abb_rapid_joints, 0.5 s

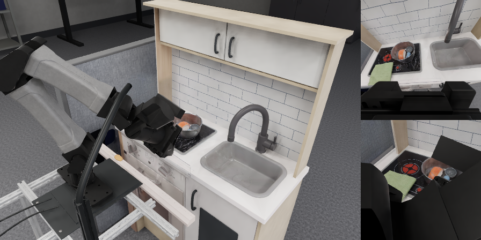R joints -49 62 27 -17 -39 -29, 222 -116 137, 79 6 -62, -4 -99 -14, 36. Camera -245 -619 682, 61 58 -54, 69 -73 0
MoveAbsJ [-48.7,62.2,26.6,-16.9,-39.0,-28.9], vmax, fine, tool0;
g_MoveTo 36.2;

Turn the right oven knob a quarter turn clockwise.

MoveAbsJ [-48.7,73.6,15.3,3.7,-44.9,-32.2], vmax, fine, tool0;
g_MoveTo 36.6;
